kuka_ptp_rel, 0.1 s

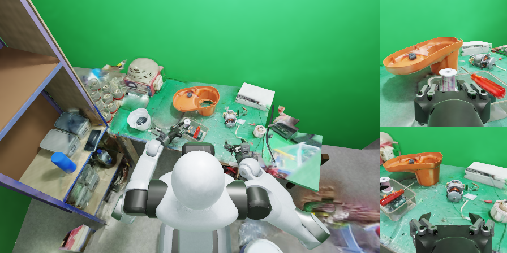R joints -84 40 20 136 59 -34 36, 426 -225 133, 82 8 -57, 12 -99 4, 90. L joints 59 -68 -16 -96 -14 17 23, 569 56 80, 73 -62 -29, -65 -76 0, 39. Camera -199 14 1310, 52 1 -85, 1 -100 -1

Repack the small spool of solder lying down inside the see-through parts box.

L: PTP_REL {A1 -0.14, A2 0.19, A3 -0.07, A4 -0.17, A5 -0.14, A6 0.13, A7 0.15}
L: GRIP(0.0)
